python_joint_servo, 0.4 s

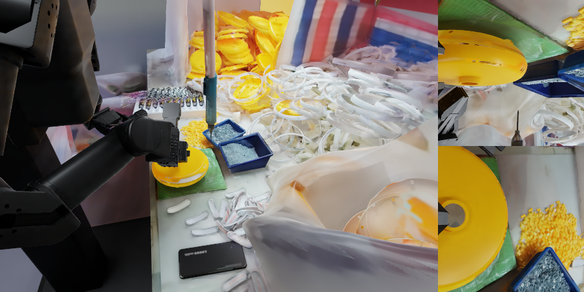R joints 17 -37 30 -132 12 44 46, 245 -57 93, 16 65 -75, 97 -25 -1, 0. L joints 23 48 -67 -111 103 -30 -22, 160 50 73, 72 -65 -24, 18 -16 97, 28. Camera 226 -718 613, 18 79 -59, 97 -23 -1
right.servo_j([0.295, -0.651, 0.530, -2.310, 0.208, 0.776, 0.794])
right.gripper.move(0.000)
left.servo_j([0.398, 0.829, -1.169, -1.929, 1.790, -0.532, -0.385])
left.gripper.move(0.028)

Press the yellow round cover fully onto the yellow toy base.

right.servo_j([0.293, -0.645, 0.537, -2.288, 0.210, 0.755, 0.785])
left.servo_j([0.420, 0.856, -1.169, -1.951, 1.788, -0.545, -0.397])
